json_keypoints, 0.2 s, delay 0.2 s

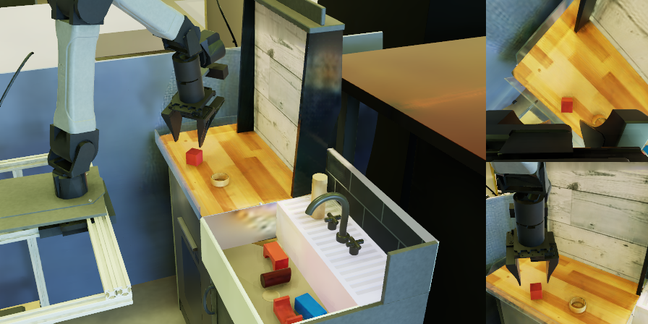R 274 142 161, 15 17 -97, 70 -72 -2, 61. Camera -40 -1031 761, 31 82 -48, 93 -36 0
{"arm": {"points": [256.0, 121.9, 278.1, 245.4, 170.9, 161.9, 301.7, 113.1, 160.4]}}

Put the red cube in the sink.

{"arm": {"points": [261.1, 125.3, 284.0, 252.3, 175.3, 168.0, 309.2, 117.8, 167.1]}}
